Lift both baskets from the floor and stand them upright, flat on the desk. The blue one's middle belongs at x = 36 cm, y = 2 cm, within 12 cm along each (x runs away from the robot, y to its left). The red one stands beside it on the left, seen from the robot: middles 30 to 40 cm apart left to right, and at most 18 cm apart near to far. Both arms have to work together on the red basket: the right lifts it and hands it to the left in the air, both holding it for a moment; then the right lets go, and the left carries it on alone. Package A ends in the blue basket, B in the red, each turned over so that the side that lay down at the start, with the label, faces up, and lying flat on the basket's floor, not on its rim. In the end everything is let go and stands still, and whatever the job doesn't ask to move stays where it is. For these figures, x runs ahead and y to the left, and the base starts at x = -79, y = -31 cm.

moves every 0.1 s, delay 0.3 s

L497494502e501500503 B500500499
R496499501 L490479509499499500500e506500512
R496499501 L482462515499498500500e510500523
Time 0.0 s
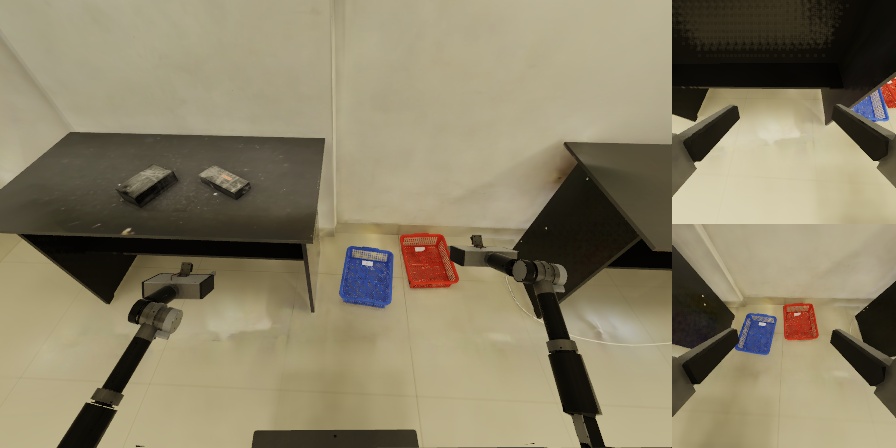C548 R604689394498569573600503500082e611650251 L393698374496567574600505501082e393652231 E500548

R497499500 L480447518499499500500e513499530
L482440515498501499500e515497535
L487439511499502498500e516496535
L493445506500504498500e515495531
L498456503501505498500e512495525
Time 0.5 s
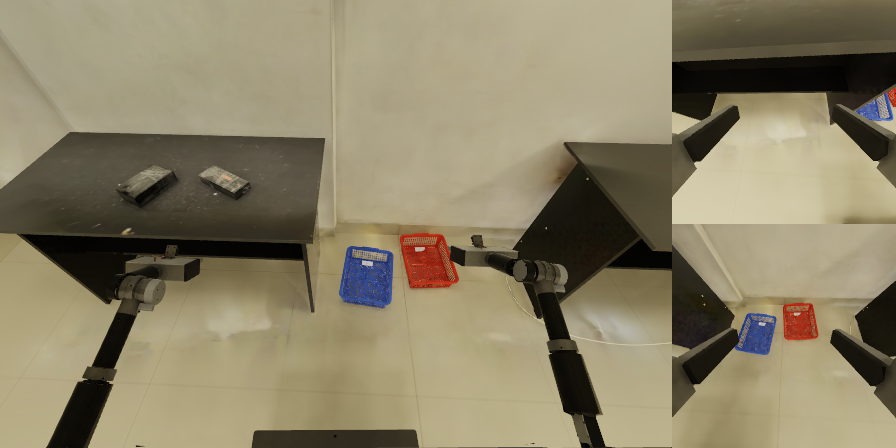C548 R603689394498569573600503500082e611650251 L384678380495571571600508500082e396652240 E500548

L500472501501502498500e508496515
L501488501e504498506
L502497501
L502499501
L502499501
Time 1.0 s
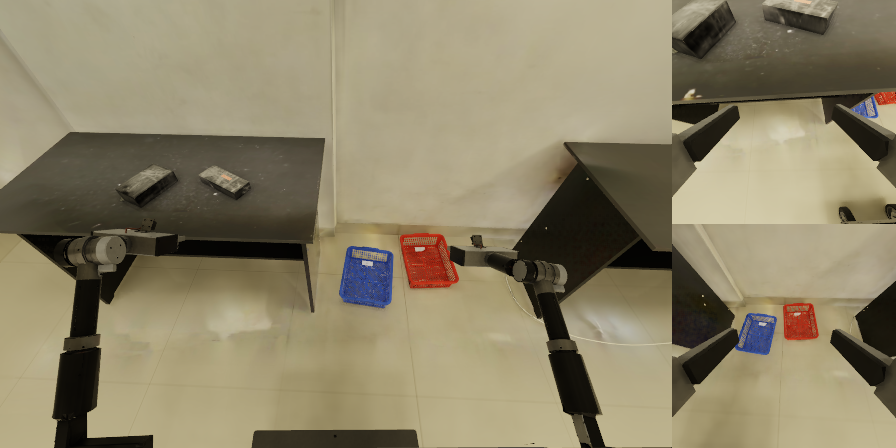C548 R603689394498569573600503500082e611650251 L381660381499571570600507495082e401650252 E500548

L502499500
L503499500
hold
hold
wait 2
L496493501e502498505
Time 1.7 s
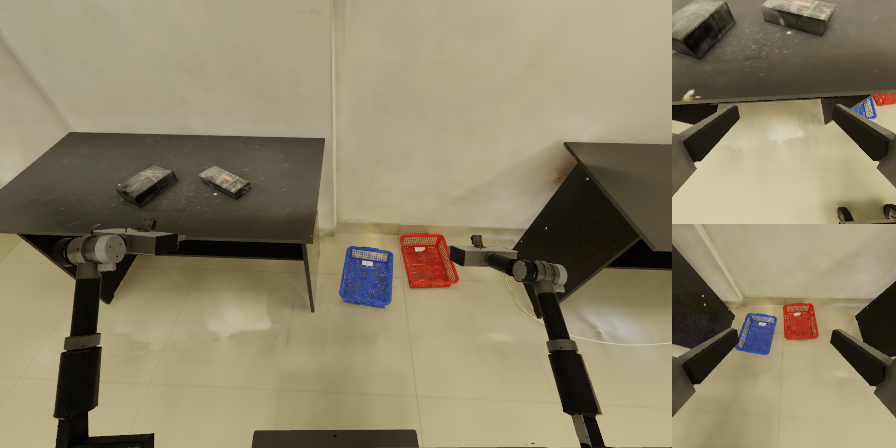C548 R603689394498569573600503500082e610650251 L382660381500571571600506494082e403649255 E500548

L485477504500500501500e508494521
L475457505500500503500e517487539
L473443502500501502500e525479553
L479437497500503499500e529470560
L489439491501506497500e531463561
L500445487501508496500e531459556
L509455485501508494500e528459547
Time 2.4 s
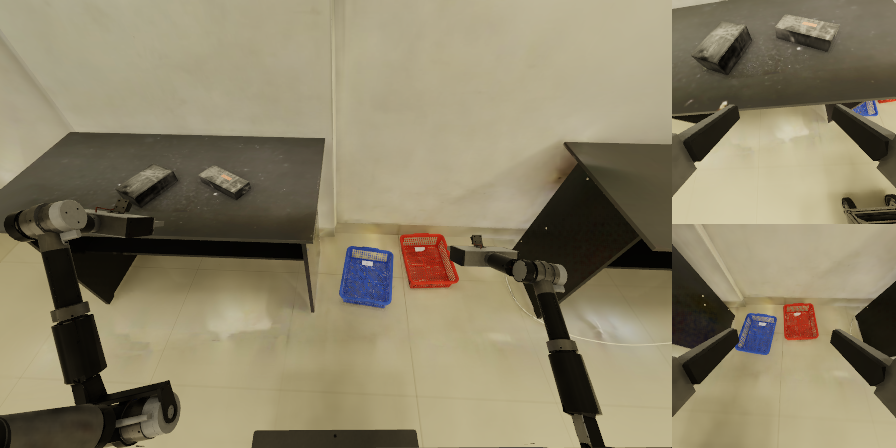C548 R603689394498569573600503500082e610650251 L371638379501573568599508490082e411641273 E500548

L513465488502508494500e522465534
L510479493502506496500e514478520
L504491498e506491507
L501497500
hold
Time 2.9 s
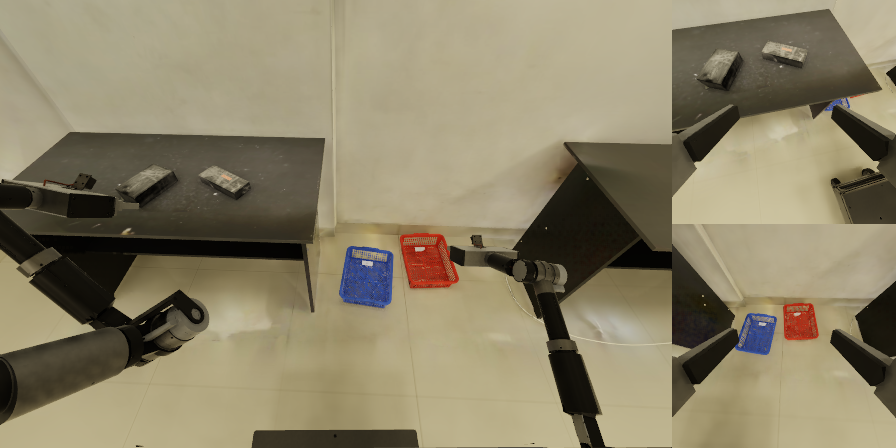C548 R603689394498569573600503500082e610650251 L374618372516571568597501476082e422625295 E500548

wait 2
B505499501
B510499502
B515498503
B518498504
B519498505
B519498505
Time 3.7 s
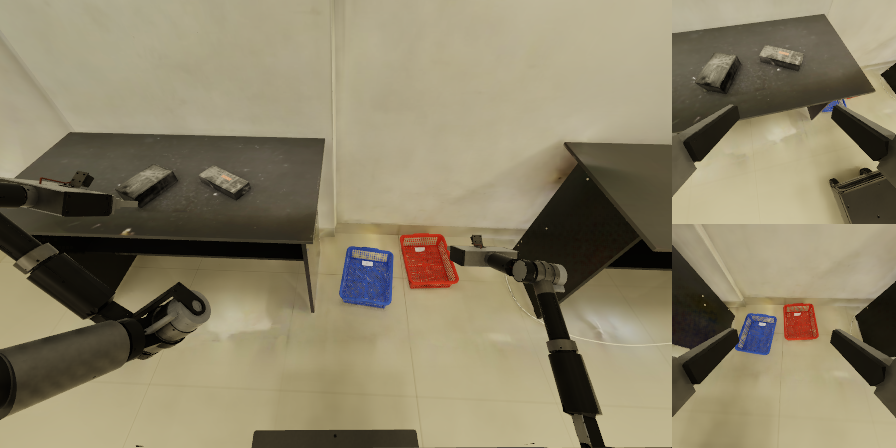C548 R603692393498569573600503499082e609653250 L374620373518571568597500475082e422626296 E500548

B519498505
B520497505
B520497505
B520497505
B520497505
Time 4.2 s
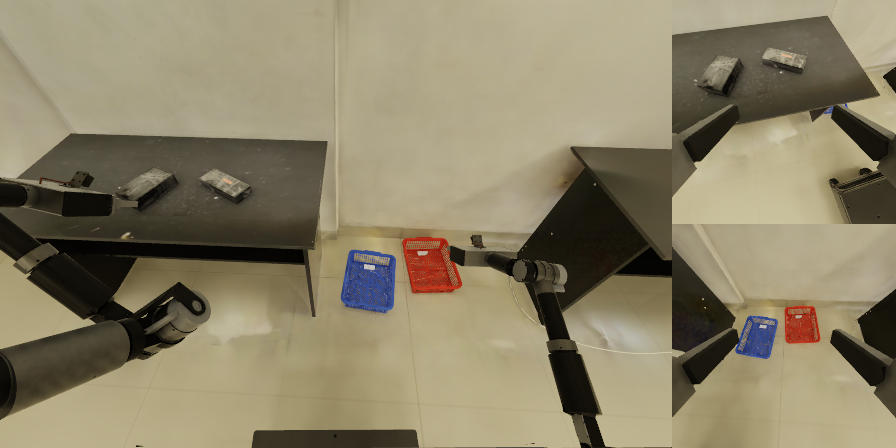C548 R603689396498569573600503500082e610650252 L374617375517571568597500475082e423623298 E500548

B519497505
B519497505
B519497505
B520498505
B520498505
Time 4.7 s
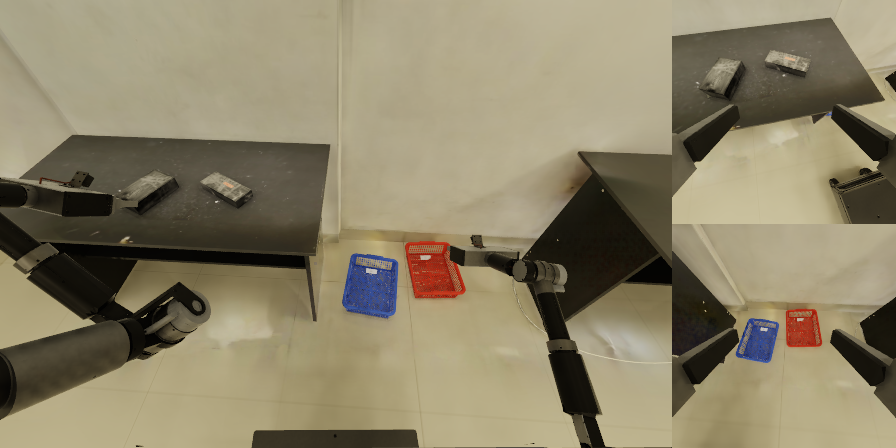C548 R604688395498569573600503499082e609650252 L375616375518571568597500475082e423622298 E500548

B520498505
B520497505
B519497506
B519497506
B519497505
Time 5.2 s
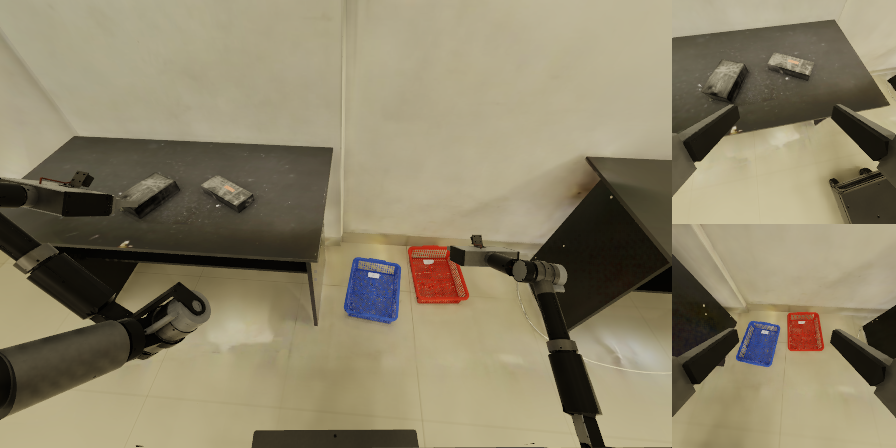C549 R603688391498569573600503499082e608649248 L374616372518571568597500474082e422622295 E500548

B519497505
B520497505
B520498505
B520498505
B520498505
